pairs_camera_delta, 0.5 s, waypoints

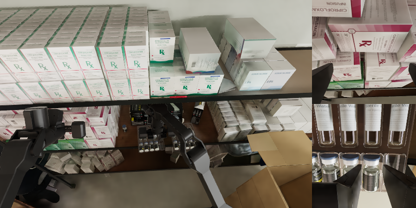R 2 197 880, -5 74 67, 99 -5 12, 23. L -362 87 672, -2 -15 99, 100 -1 2, 86. Camera 853, 0 -66 -75

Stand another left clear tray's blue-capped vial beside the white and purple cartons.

R: position x=+0 y=+6 z=+7 rotation rx=-1.4 ry=+0.2 rz=+0.1 | L: position x=+0 y=+0 z=+0
